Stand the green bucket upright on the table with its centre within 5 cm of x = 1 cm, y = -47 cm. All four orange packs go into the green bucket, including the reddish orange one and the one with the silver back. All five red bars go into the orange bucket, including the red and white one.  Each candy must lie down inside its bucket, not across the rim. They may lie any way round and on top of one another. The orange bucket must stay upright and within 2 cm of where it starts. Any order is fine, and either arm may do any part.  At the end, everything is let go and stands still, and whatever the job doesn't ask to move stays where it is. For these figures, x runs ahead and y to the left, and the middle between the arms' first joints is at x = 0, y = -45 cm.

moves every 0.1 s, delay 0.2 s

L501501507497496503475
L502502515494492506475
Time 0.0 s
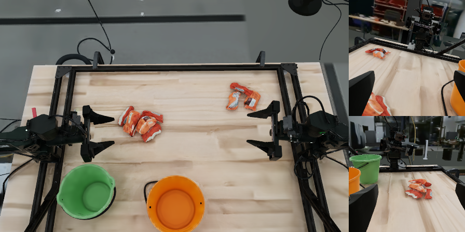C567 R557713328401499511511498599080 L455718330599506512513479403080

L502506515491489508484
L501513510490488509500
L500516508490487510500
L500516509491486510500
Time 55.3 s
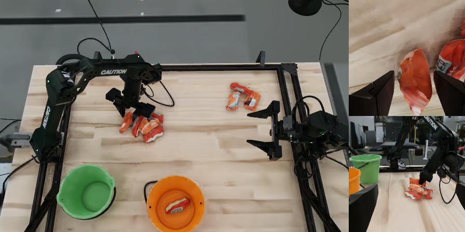C567 R557713328401499511511498599080 L455762356480589459590501456038

L499505498
L499505498
L499504499
hold
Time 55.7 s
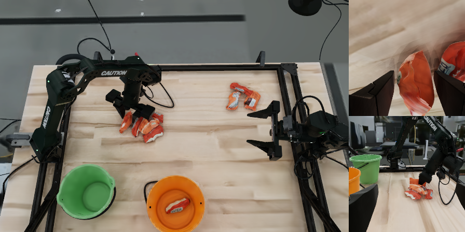C567 R557713328401499511511498599080 L455763355480589459590501456038

hold
hold
hold
L500500499500500500462
L500500499500500500462
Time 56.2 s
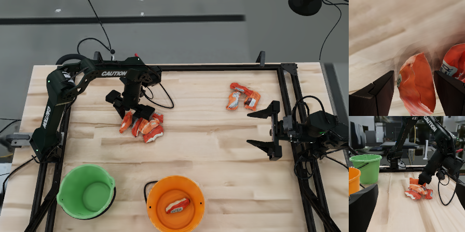C567 R557713328401499511511498599080 L455764355480589459590501456038

L500500500500500500475
L500500500500500500478
L500500500500500500478
L499500500500500500478
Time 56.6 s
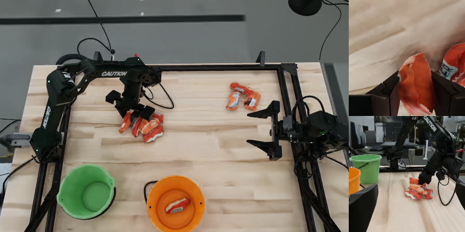C567 R557713328401499511511498599080 L455764355479589459590501456023

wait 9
L498479493501503499490
L497457487502505498490
L496449485504508494490
L496451486506509490490
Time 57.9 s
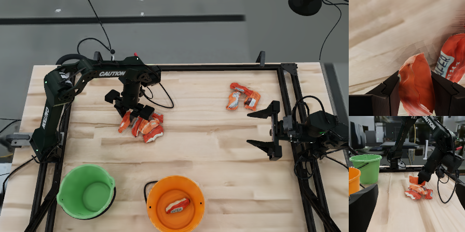C567 R557713328401499511511498599080 L454756353480590461589500453023

L495451486508510487490
L496451486509509486490
L494453481508509486490
L493454476508510486490
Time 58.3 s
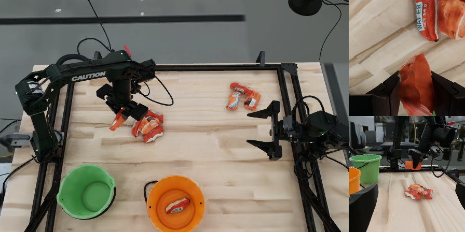C567 R557713328401499511511498599080 L453736347491596473581491442023

L495473484505506492490
L498491495502502498490
hold
hold
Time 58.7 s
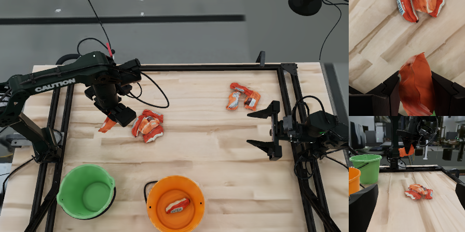C567 R557713328401499511511498599080 L451724341500598480574486434023

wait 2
L495490483502498497490
L490479466505495495490
L489477461505494493490
L490481466504495493490
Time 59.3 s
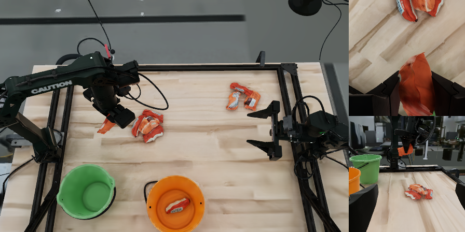C567 R557713328401499511511498599080 L450720335504598483575486436023

L491485472503496493490
L491486470503496494490
L490487469502495496490
L491488469501496496490
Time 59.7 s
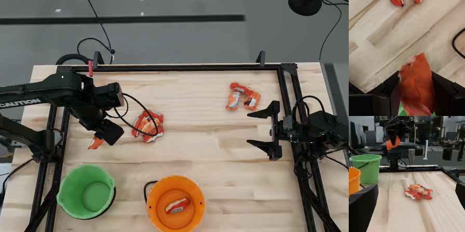C567 R557713328401499511511498599080 L446713322514598489578482440023

L491493469501495498490
L490497467501495499490
L490499468500496500490
L491510473502496502490
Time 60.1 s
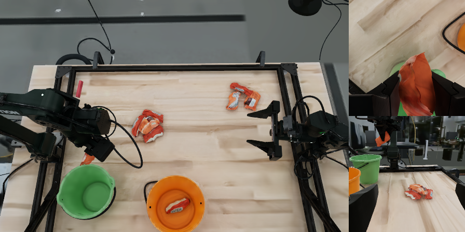C567 R557713328401499511511498599080 L442710309518598493581481444023

L492522476503496504490
L492525478504496504490
L494528482505495505490
L495532486506495506490
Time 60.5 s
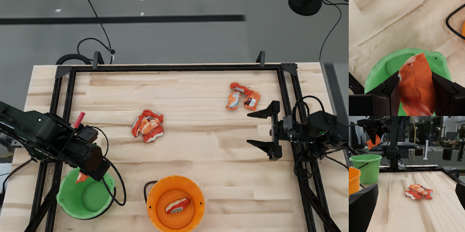C567 R557713328401499511511498599080 L439716299515599497585486449023

L495532489507496506490
L496532489506496504490
L497533490505496502490
L497531492505496502490
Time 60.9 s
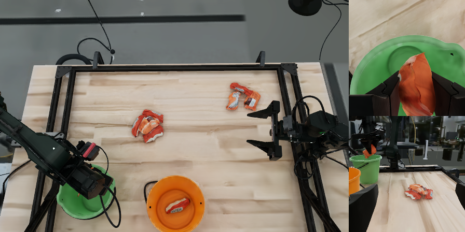C567 R557713328401499511511498599080 L437728294507599507588497452023

L498519495503498501490
L499515496502499500490
L499516496502498500490
L498516496
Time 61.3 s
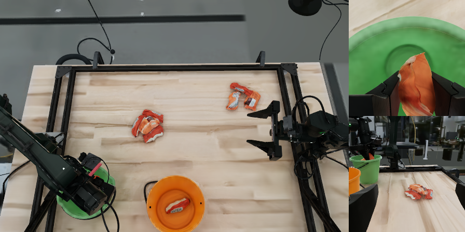C567 R557713328401499511511498599080 L436737292506599512590500456023

L499513496
L499510497501499500490
L499508498
L499507498
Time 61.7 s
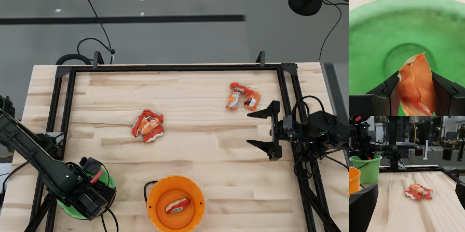C567 R557713328401499511511498599080 L435743290506599514590501457023

L500506499501499499490
L500505499
L499505498
L499505499
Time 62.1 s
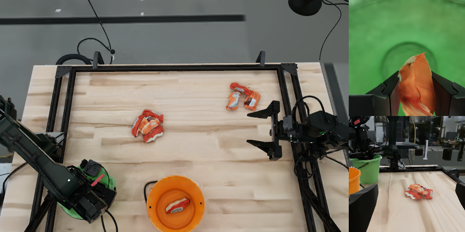C567 R557713328401499511511498599080 L435745290506599515591500458023

L500504499
L500502500
hold
hold
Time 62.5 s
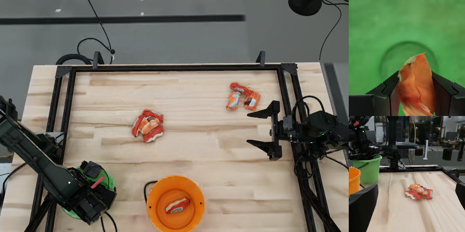C567 R557713328401499511511498599080 L435747289506599515591501458023

hold
hold
L500500500501500500519
L500500500501500500519
L500500500500500500517
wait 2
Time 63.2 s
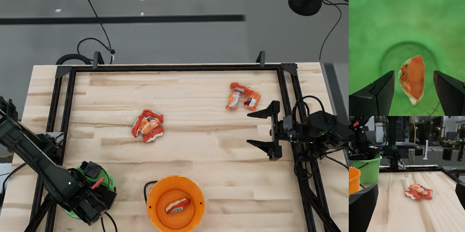C567 R557713328401499511511498599080 L435747289507599515591501458040

hold
hold
L504480507503500499500
L507460515506500498500
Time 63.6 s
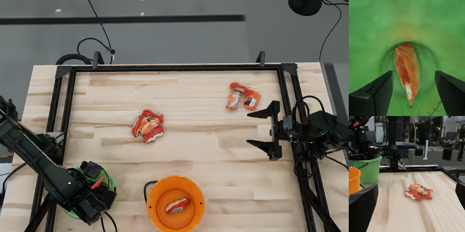C567 R557713328401499511511498599080 L435747289506599515591501458041

L510450521508501496500
L511451523508501496500
L514455528508501495500
L515460534509501496500
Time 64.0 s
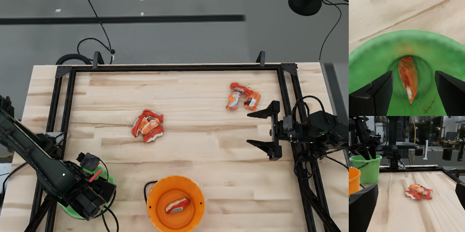C567 R557713328401499511511498599080 L439729296511596524591500458041

L517478535508501496500
L517493535507501496500
L515501532506501497500
L514509529506501497500
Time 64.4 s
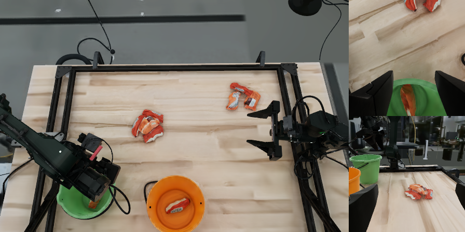C567 R557713328401499511511498599080 L445719310516593534590500457041

L513517528506501497500
L513520527506501497500
L512522525506501497500
L511525524506501497500
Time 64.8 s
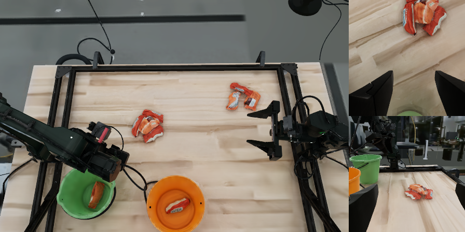C567 R557713328401499511511498599080 L451725322520589541590501456041

L510526522506501498500
L510526522506501497500
L510526521506501497500
L509526519505500498500
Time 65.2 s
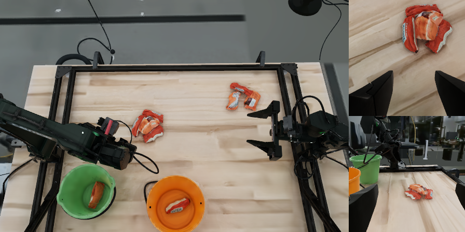C567 R557713328401499511511498599080 L455735331524584548589501454041

L506516512503500498500
L504513510503500499500
L505513510503501499500
L504513510
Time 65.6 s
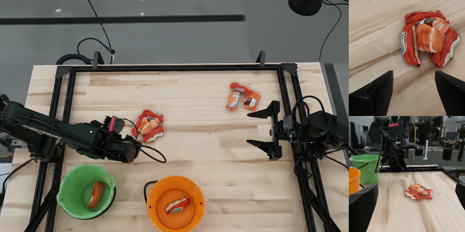C567 R557713328401499511511498599080 L457743336526581552589501454041

L504510508501500499500
L503509506502500499500
L502507505
L502506504
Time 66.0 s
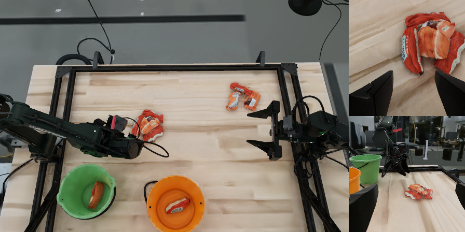C567 R557713328401499511511498599080 L459747340527579554589501454041

L501504504
L501504503
L501505502501500500500
L501505503
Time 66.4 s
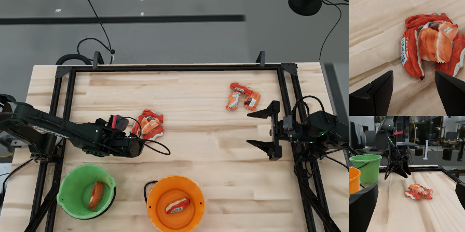C567 R557713328401499511511498599080 L460749341528579555589501454041

L501503502
hold
hold
hold
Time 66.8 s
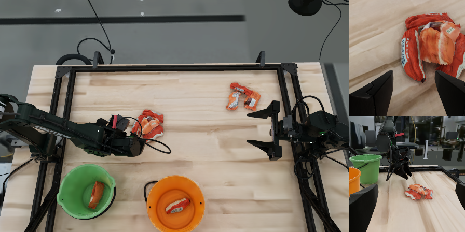C567 R557713328401499511511498599080 L460750342528578556589501454041

hold
L501502502500500500506
L501503503500501500506
L501504503
L501504502
L502503503
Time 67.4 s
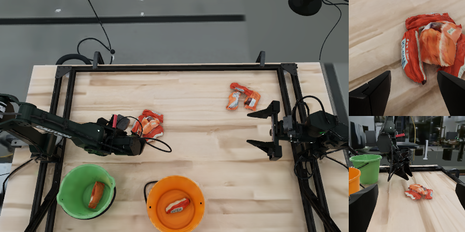C567 R557713328401499511511498599080 L460751343528578556588501453046

L502504503
L502504502
L502504502
L501504503
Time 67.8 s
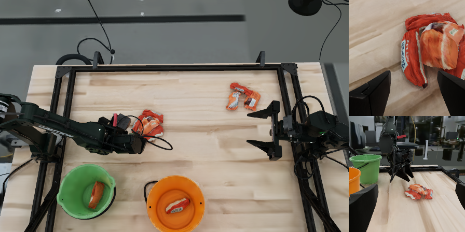C567 R557713328401499511511498599080 L461753344528578556588501453046

L501503503
L501504503
L501504502
L502504502
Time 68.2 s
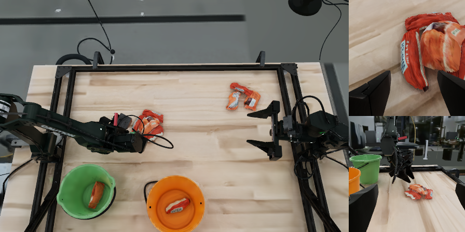C567 R557713328401499511511498599080 L462754345528578556588501453046

L502504502
L501505502
L501504502
L501504502
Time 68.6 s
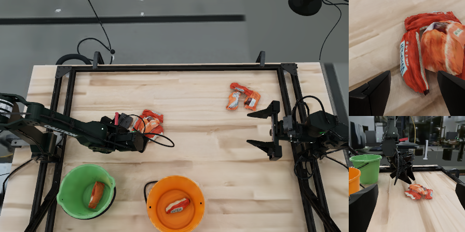C567 R557713328401499511511498599080 L462756346528578556588501453046

L501504502
L501505502
L501504502
L501504502
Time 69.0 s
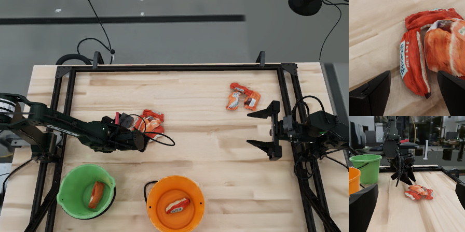C567 R557713328401499511511498599080 L463758347528578556588501453046

L501505501
L501505501
L501504501
L501504501
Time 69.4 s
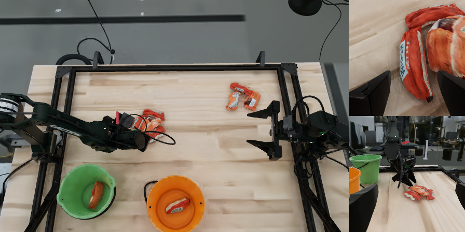C567 R557713328401499511511498599080 L463760348528578556588501453046

L500505500
L500505500
L500505500
L500505501
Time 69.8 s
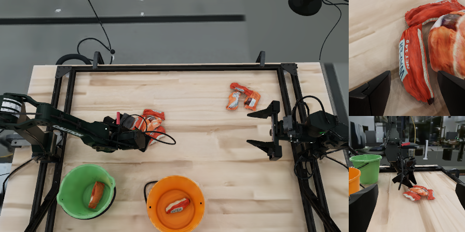C567 R557713328401499511511498599080 L463761348528578556588501453046

L500505500
L500506500
L501505500
L500505500
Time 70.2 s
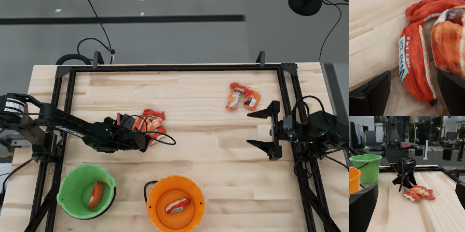C567 R557713328401499511511498599080 L463764348528578556588501453046

L500505500
L500500500
L500500500
hold
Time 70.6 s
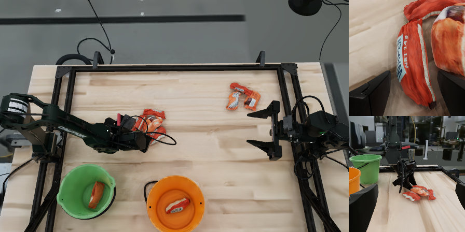C567 R557713328401499511511498599080 L464764349529577556588500453046

L500500500
hold
hold
L499501499500500500460
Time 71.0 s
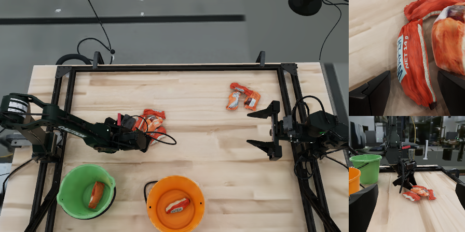C567 R557713328401499511511498599080 L464764349529578556588501453046

L499501499500500500460
L500500500500500500466
L500500501500500500468
L499500500500500500468
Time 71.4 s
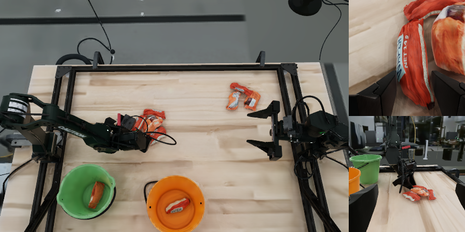C567 R557713328401499511511498599080 L464764349529578556588501453033

L500500500500500500468
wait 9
L503479494498500501490
L505458488496501502490
L508446484495502503490
L507446484494502503490
L509445485493502502490
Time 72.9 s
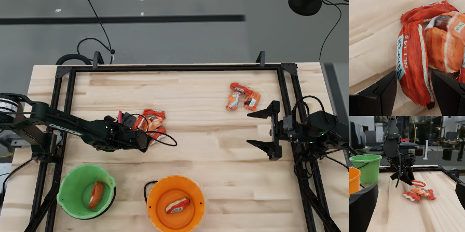C567 R557713328401499511511498599080 L465752345526581552587502452033

L508446485493502503490
L510447482493502503490
L511448480493502503490
L514455472493501503490
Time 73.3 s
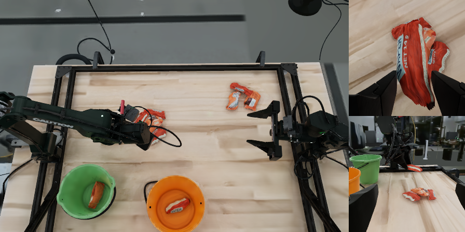C567 R557713328401499511511498599080 L468731338524587543586502449033

L517460466493501503490
L512477478496501502490
L504492493
hold
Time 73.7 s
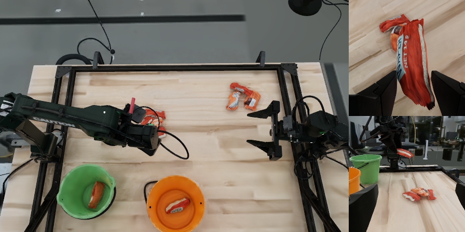C567 R557713328401499511511498599080 L473716327520592534585501447033

L501498501
hold
L501498500
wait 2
L507499487498500500490
L513499473496501502490
L516499466495501503490
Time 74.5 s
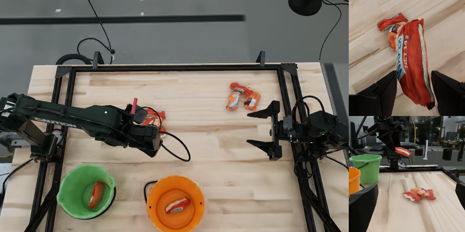C567 R557713328401499511511498599080 L475716326520592534585501447033

L510500479497501502490
L510499479497501500490
L514499473496501499490
L517499466495502499490
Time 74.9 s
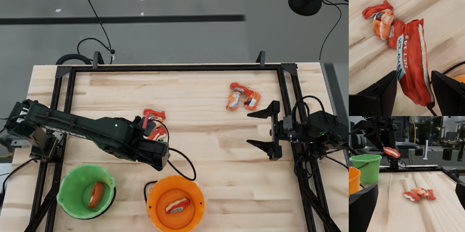C567 R557713328401499511511498599080 L480716316519594529584500446033

L510500480497501500490
L510501480496501499490
L514500473494501497490
L517499465493502495490
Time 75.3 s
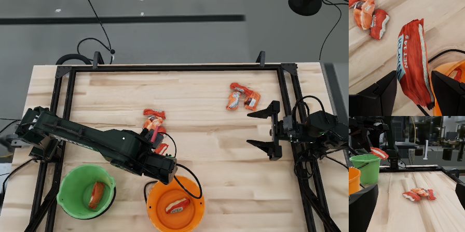C567 R557713328401499511511498599080 L485716306520595524583497444033

L510500479496501497490
L510500479496501497490
L514501473494501497490
L517500466492502496490
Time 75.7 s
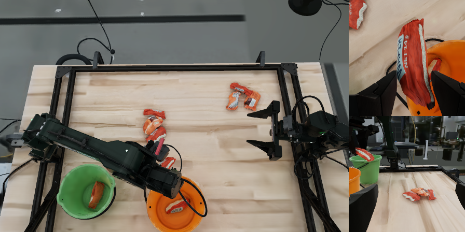C567 R557713328401499511511498599080 L490716295525595517582488444033

L511500479495502497490
L510504480495502499490
L513508473494502500490
L515509469494502501490
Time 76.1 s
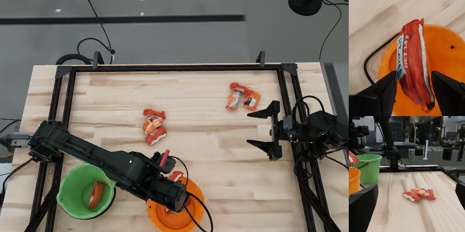C567 R557713328401499511511498599080 L496716285530595509580480443033

L510520477495502503490
L507530487496502504490
L505537490496503506490
L503536493497503507490
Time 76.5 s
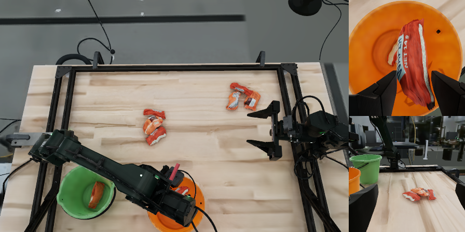C567 R557713328401499511511498599080 L500724275527596500579478443033

L500533496498502507490
L499527499499501506490
L499522500499501505490
L500516499499501504490
